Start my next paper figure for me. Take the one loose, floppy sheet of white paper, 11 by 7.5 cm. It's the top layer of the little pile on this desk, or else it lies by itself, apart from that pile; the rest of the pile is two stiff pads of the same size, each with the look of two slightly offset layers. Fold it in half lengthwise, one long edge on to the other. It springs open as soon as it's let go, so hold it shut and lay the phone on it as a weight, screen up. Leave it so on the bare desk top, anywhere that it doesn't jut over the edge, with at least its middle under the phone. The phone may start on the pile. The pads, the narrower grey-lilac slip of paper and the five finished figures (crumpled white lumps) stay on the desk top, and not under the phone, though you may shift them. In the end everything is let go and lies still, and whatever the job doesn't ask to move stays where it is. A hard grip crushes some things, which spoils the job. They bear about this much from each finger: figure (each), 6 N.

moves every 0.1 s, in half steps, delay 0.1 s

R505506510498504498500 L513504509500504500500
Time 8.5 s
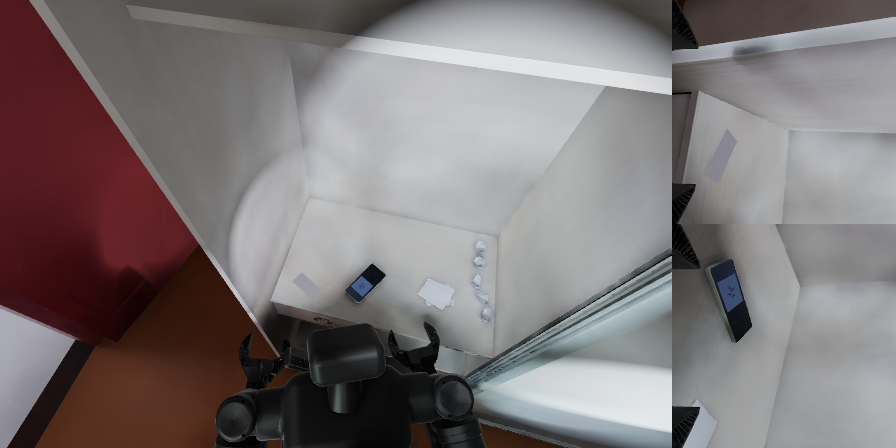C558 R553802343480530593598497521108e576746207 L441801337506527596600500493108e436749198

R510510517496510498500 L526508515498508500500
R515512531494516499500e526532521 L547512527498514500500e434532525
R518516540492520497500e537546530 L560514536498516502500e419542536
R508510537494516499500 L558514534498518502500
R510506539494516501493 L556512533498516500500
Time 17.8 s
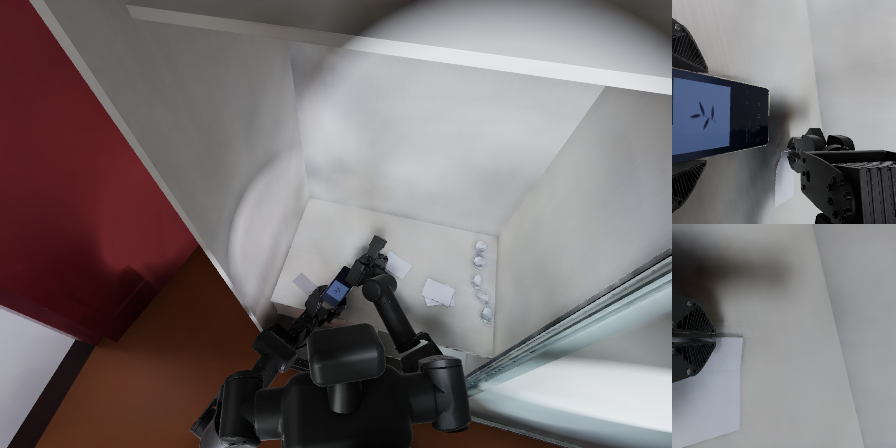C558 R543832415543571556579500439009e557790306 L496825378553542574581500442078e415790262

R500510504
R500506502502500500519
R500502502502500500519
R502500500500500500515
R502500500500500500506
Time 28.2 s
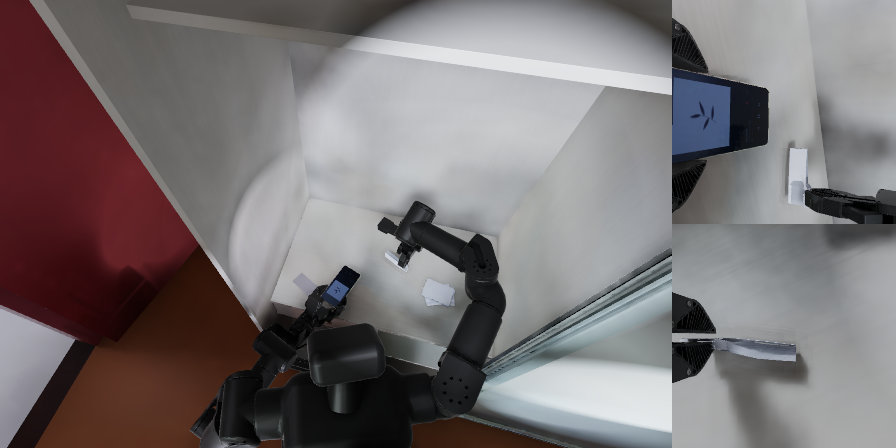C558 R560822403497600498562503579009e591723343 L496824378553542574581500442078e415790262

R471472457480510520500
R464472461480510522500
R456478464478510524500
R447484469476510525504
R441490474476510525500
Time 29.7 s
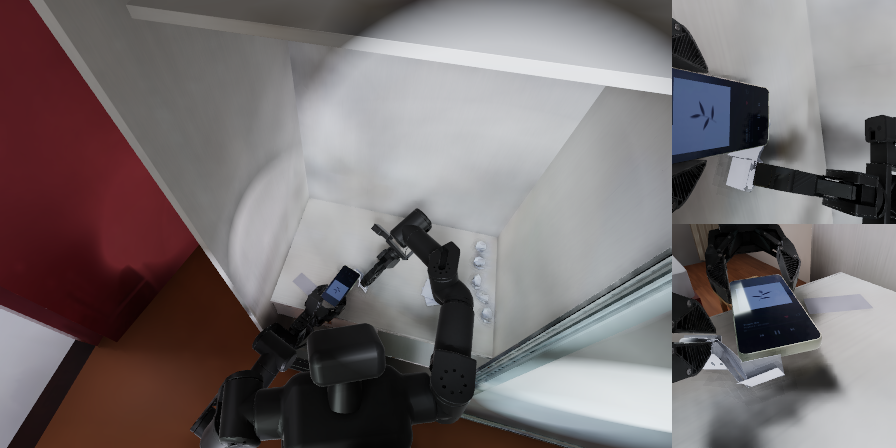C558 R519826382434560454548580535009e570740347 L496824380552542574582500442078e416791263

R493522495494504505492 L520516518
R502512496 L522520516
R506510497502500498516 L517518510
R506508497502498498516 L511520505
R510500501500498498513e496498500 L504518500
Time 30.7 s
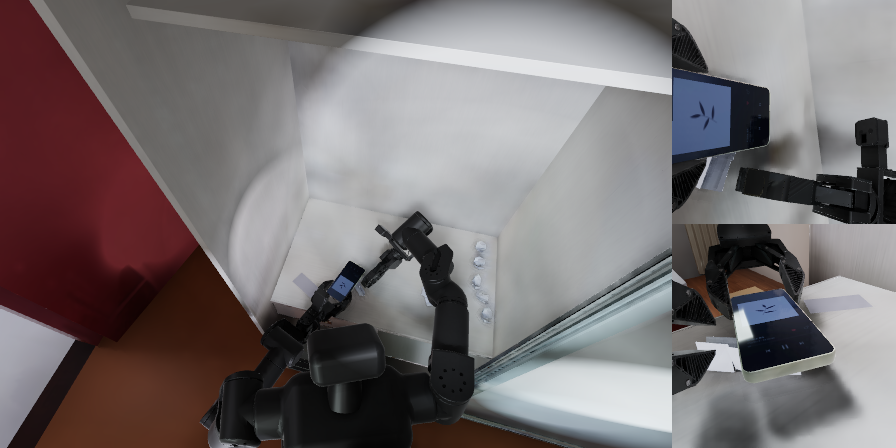C558 R523823384432558454548582533024e568741347 L502827384552539575582501443078e420793266

R517472504 L515530470494502503490
R512476501 L511530475494502503490
R508480499 L508528479494502503490
R506482501 L505516489
R502482502 L503510494
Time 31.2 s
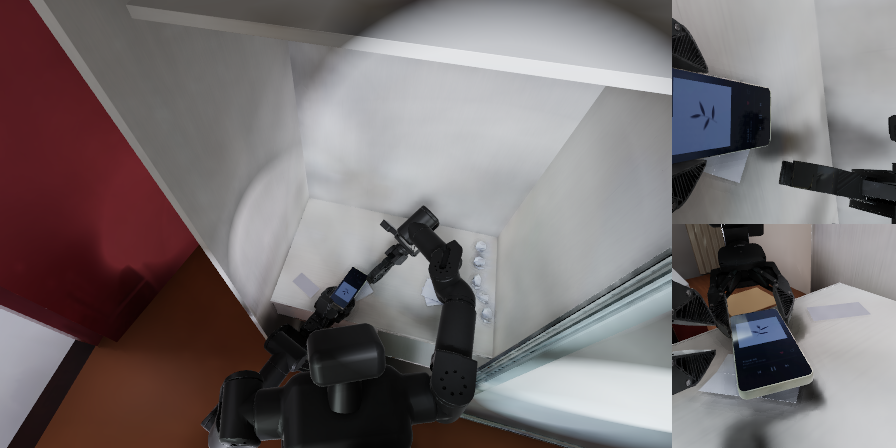C558 R526818384433558454548581533024e573737347 L504831379553542574581500442078e421793264

R502486500 L505508493
R502486500 L504510498
R500484498 L504512500
R500486500 L502512500
R500492500 L502506500
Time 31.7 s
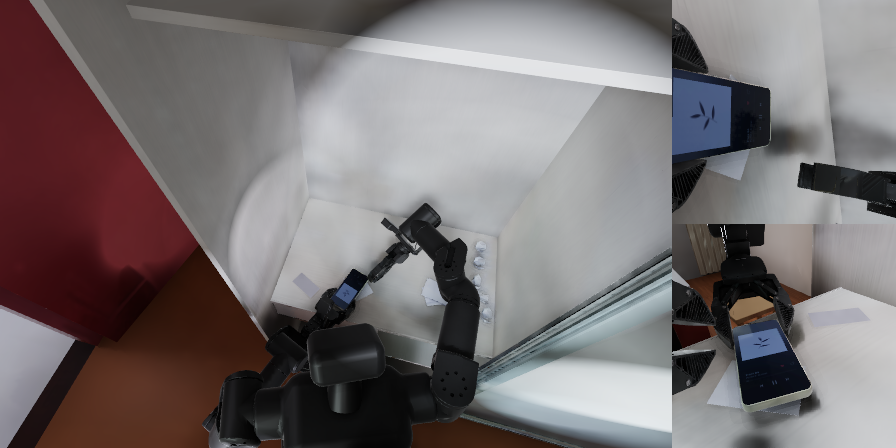C558 R527814384433558454548581533024e575735347 L505834379553542574581500442078e421793264

hold
hold
hold
hold
hold
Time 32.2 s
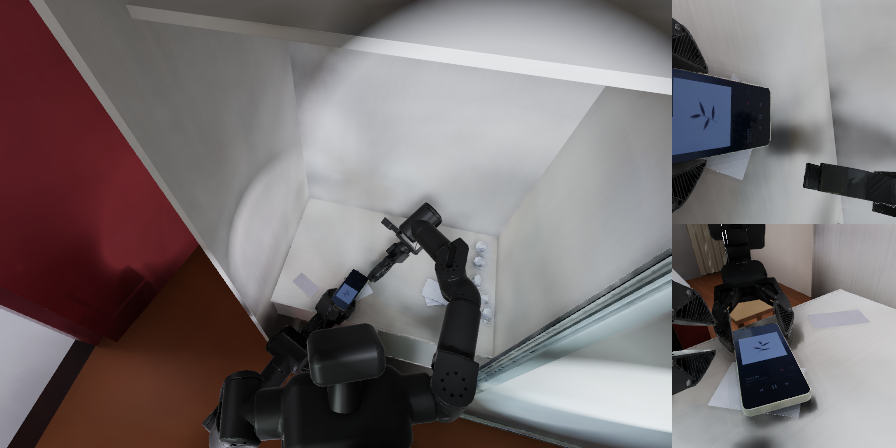C558 R527814384433558454548582533024e576734347 L505834379553542574581500442078e421793264

hold
hold
hold
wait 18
R498504500502500496505 L498492498
R498508500505502491505 L496486498
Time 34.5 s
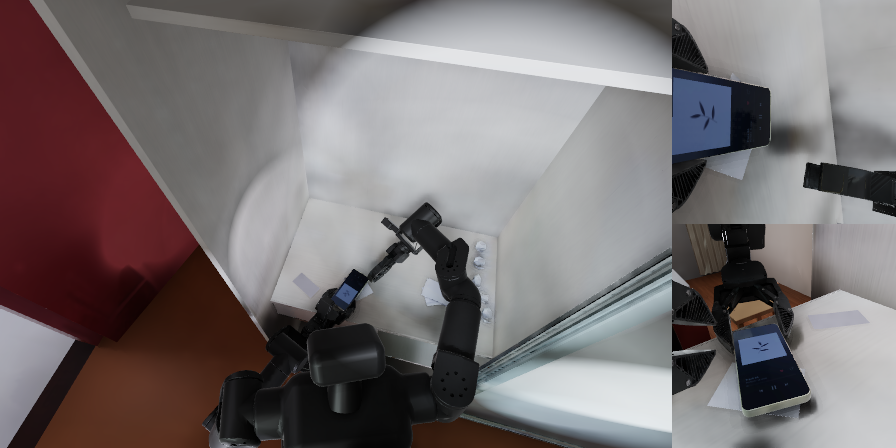C558 R527815384433559455549581533025e577734347 L505833379553542573581500441078e421793263

R494514497513502485515 L480472498500496500490
R494516497516504478513 L461462496498490500490
R487510495516502480523 L441468492498486500490
R490512497514502482517 L431478489498482500490
R491510495511502485511 L437492490498484502490
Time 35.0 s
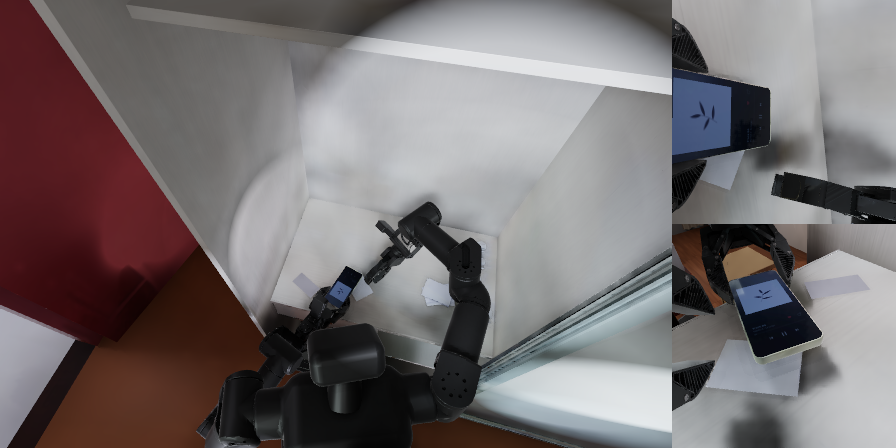C558 R526819384445576466564565541050e583732346 L495826378546543578586499449078e418791259

R491512495510502483518 L439496490500484500490
R490514497512502483515 L431500489500482500490
R490512497511502485511e506490499 L436502488498484502490
R491516495512502481518e504486500 L451498491500488502490
R500520498515502472515 L459496494502490500490
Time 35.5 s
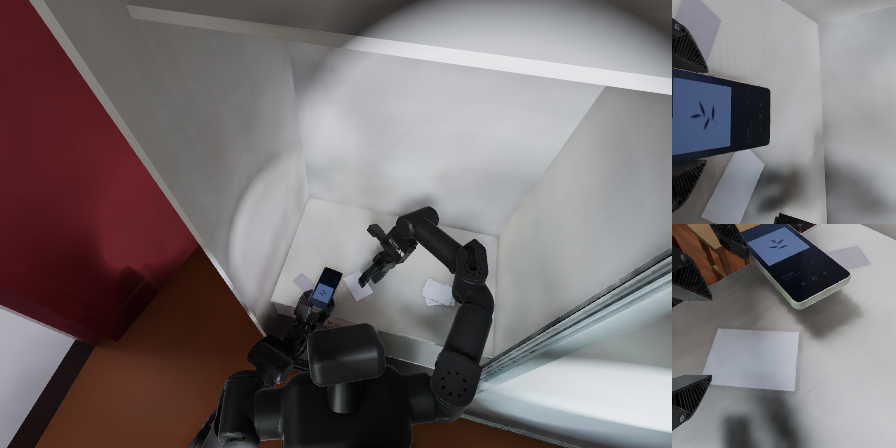C558 R524823384459588476575547546071e585732345 L481824376535543583592500461078e415789251

R498512496508502483510 L474500497
R494512497510502483512 L488502497
R492518497515502474509 L496500498
R489518491513502473509
R491516491511502475500
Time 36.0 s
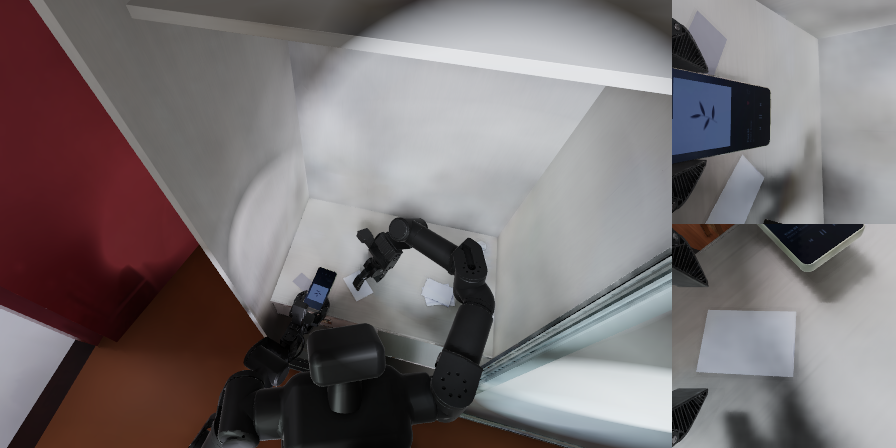C558 R522826383479597489585524548090e584731345 L478824376534542584593500463078e415788249

R493512493508500483500
R493512493508500483500
R493512493510502481500
R489510489508500483500
R493508493507500487500
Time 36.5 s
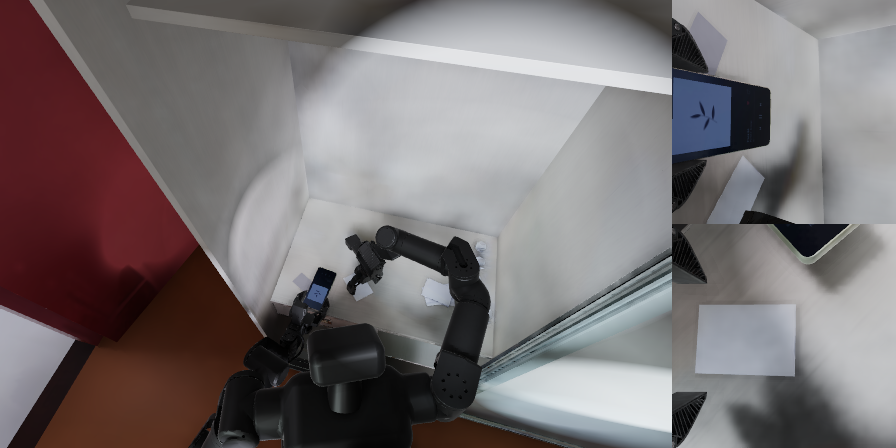C558 R521829382495600498588505548092e581731346 L478824375533542584593500463078e414788248

R493506495505502489500
R498506496503502494500
R498504496
hold
R502504500
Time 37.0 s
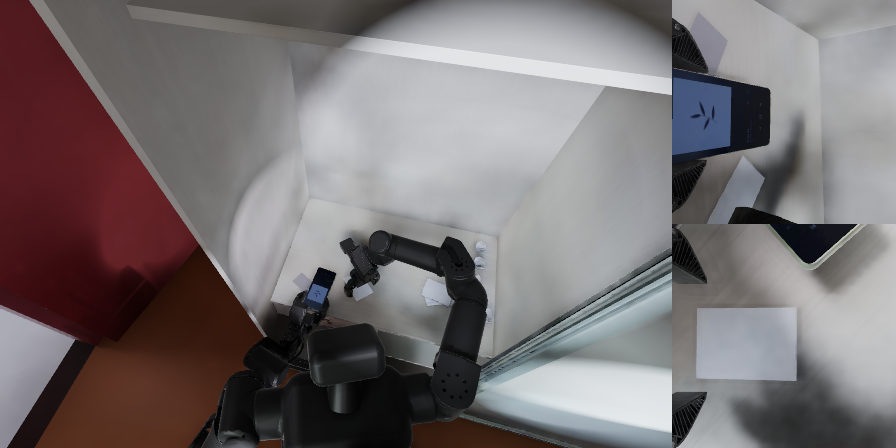C558 R519829381500600500588500547092e579731347 L478824375533542584593500463078e414788248

R502504500
R502502500
R502502500
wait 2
R500522500
R500544498
R499544494498500500496
R499534494
R500518500500500500492
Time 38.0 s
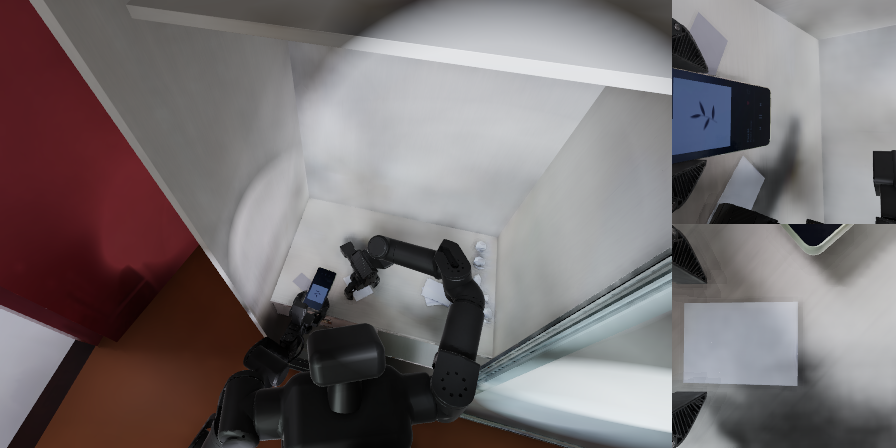C558 R520837381500600500588500547089e578734347 L478824375533542584593500463078e414788248

R500510498500500500493
R498500500500500500488
R498496500500500500491
R498494500500500500490
R498494500500500500494
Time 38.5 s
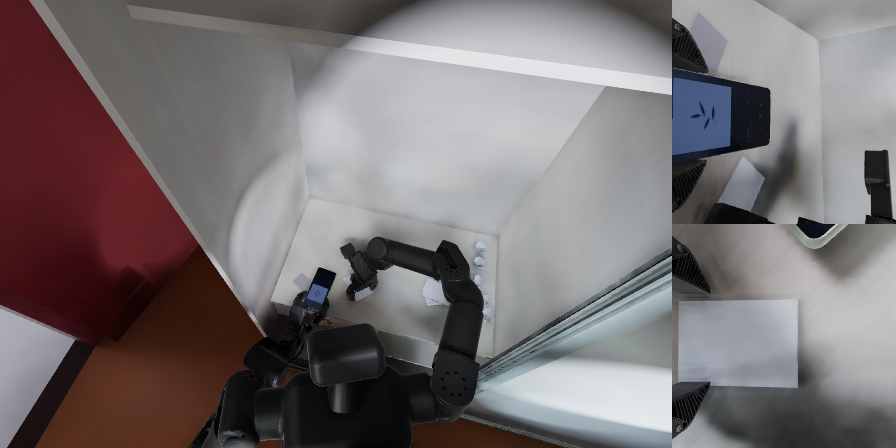C558 R520838381500600501588500547075e578735347 L478824375533542584593500463078e414788248

R498490500500500500493
R500486500498500500495
R500482500500500500492
R500482502500500500494
R498482500500500502488
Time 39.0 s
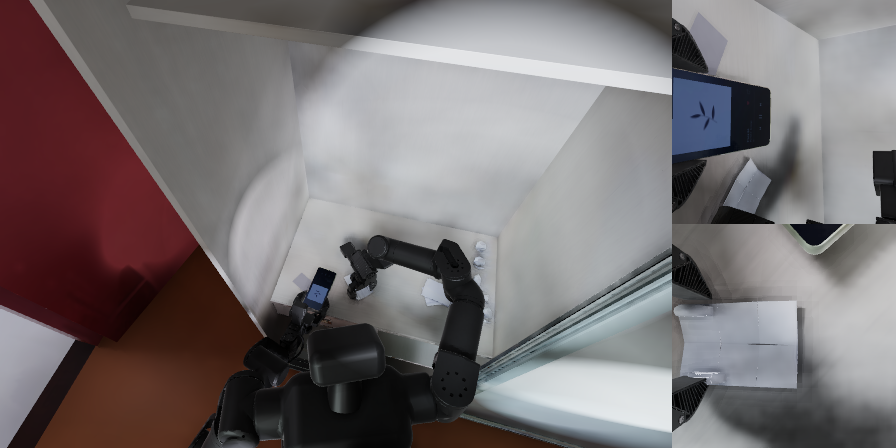C558 R520835380501600500588499547066e579733347 L478824375533542584593500463078e414788248

R498480500500500502490
R498482502500500500483
R498484502500500500487
R498486500500500500481
R498488500500500500486
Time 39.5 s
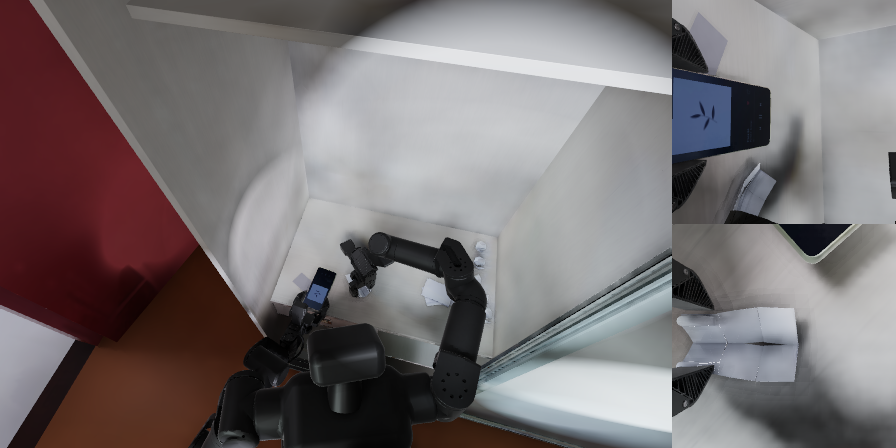C558 R520831381500600500588500547046e579732347 L478824375533542584593500463078e414788248

R498490500500500500482
R500492500500500500487
R500494498500500500483e504508498
R500498498500500500488e504508498
R500500496498500502486
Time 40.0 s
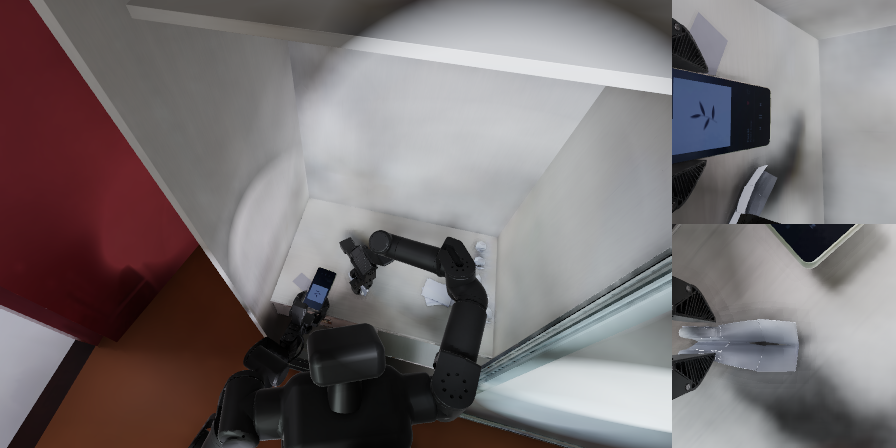C558 R520828381500600501588499547025e580731347 L478824375533542584593500463078e414788248

R500502496498500500490
R500502496498500500488
R500502496498500500491
R500502496498500500491
R499504494498500500494
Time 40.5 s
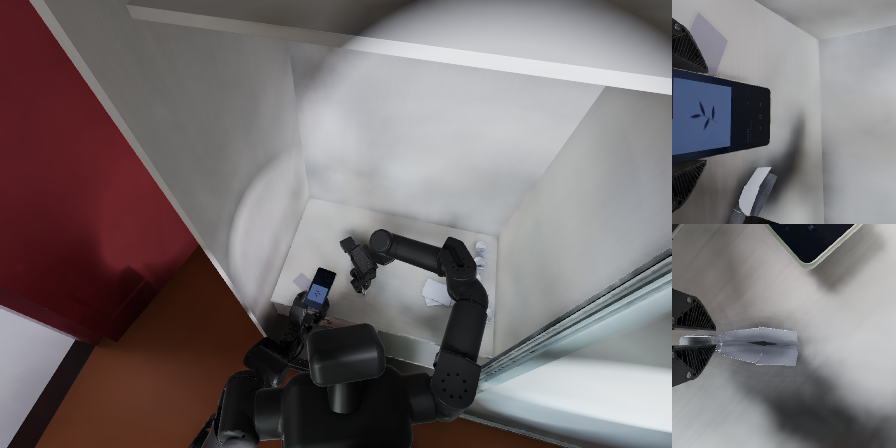C558 R520828381500600501588500547011e580731347 L478824375533542584593500463078e414788248

R499504494500500500490
R499504494500500500492
R499504494498500500492
R500506496498500500492
R500506496
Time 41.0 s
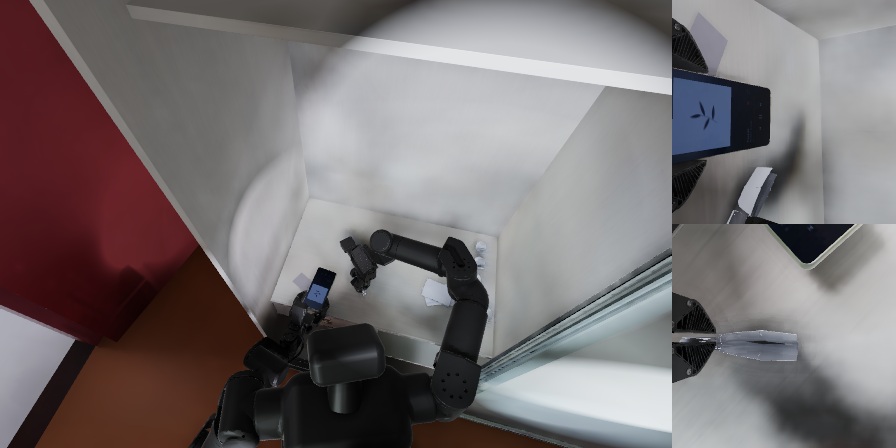C558 R520828381500600501589500546009e581731346 L478824375533542584593500463078e414788248

R499496494
R499488494
R500478496
R502472502
R500480502
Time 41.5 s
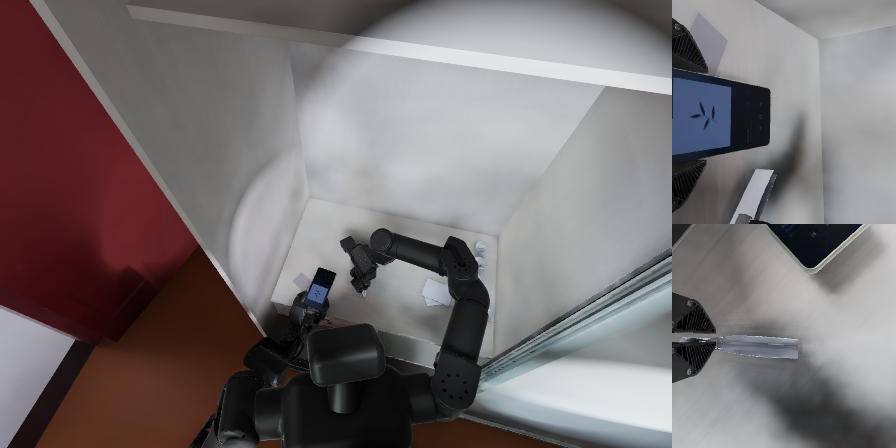C558 R520824381500600500589500546009e581730346 L478824375533542584593500463078e414788248

R500492500
hold
hold
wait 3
R500492500498498504505
R500484500497496510500
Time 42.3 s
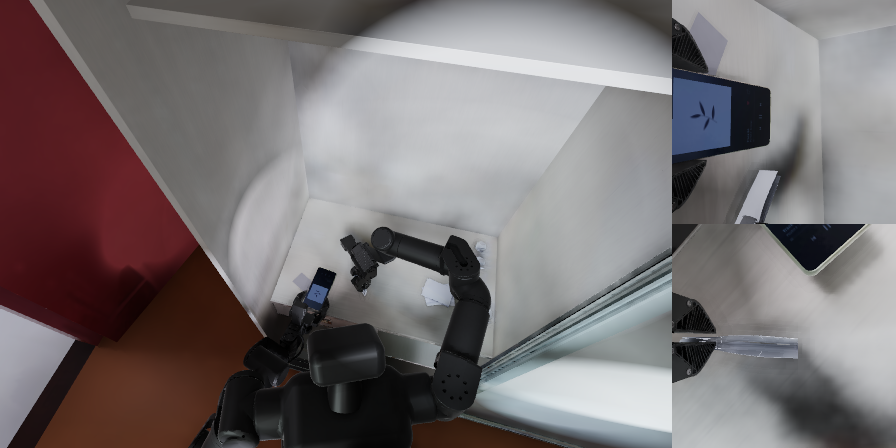C558 R520823380499600499588501547009e583729346 L478824375533542584593500463078e414788248

R502474502496496521507
R504468500493496527500
R506472501491498529505
R504478502487498531500
R506486501485498532500
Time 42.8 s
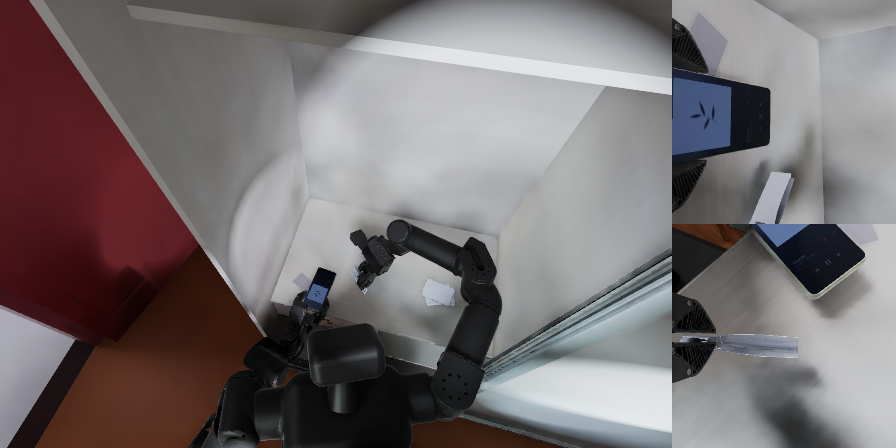C558 R520816379475596491583526550009e590729343 L478824375533542584593500463078e414788248

R506492501485500530500
R506500499483500530490
R506506501483498530492
R504514502481498530492
R502518502481498528492
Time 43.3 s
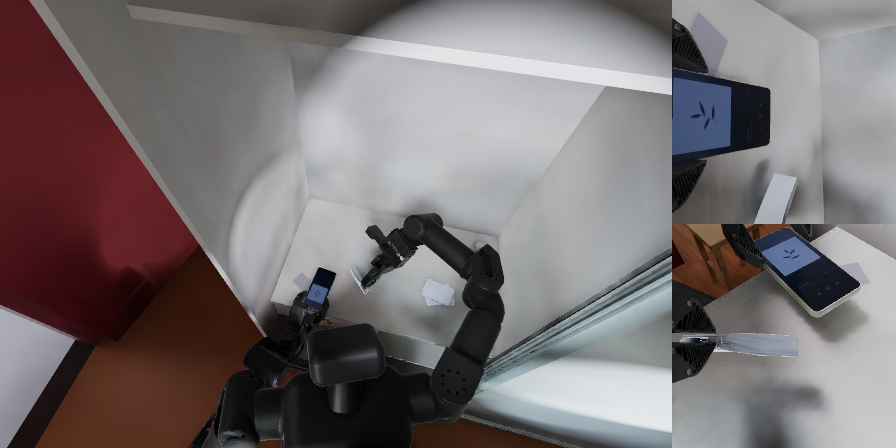C558 R522816379450583476570556545009e591733341 L478824375533542584593500463078e414788248

R502528500479496526492e473506513
R504536502479494526492e462508518
R514550503480492522492 L514500503500504500490
R512558503478492518492 L530498503500510500490
R510552499483494510492 L555496506500518500490
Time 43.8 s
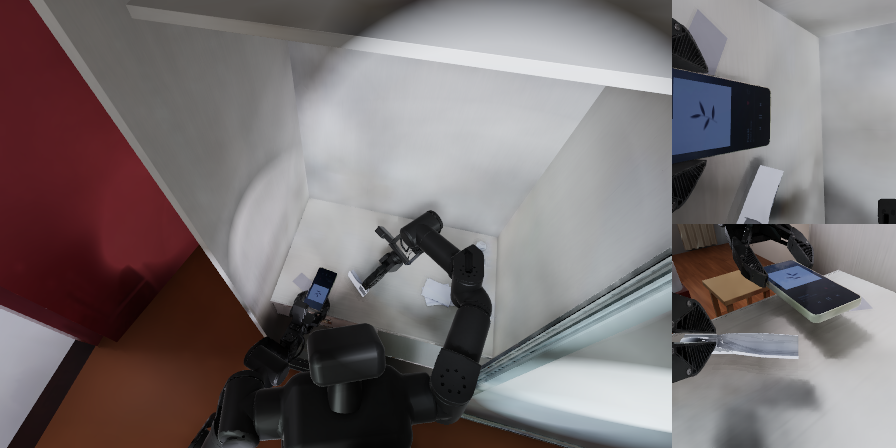C558 R522824380433561458550579535009e582738344 L480824375536542583592500460078e415788250

R506540499490496505492 L569496509502522500490
R506522501 L553496511502516500490
R504514498 L553496511500516500490
R502504500 L566496513500520500490
L549494511502514500490
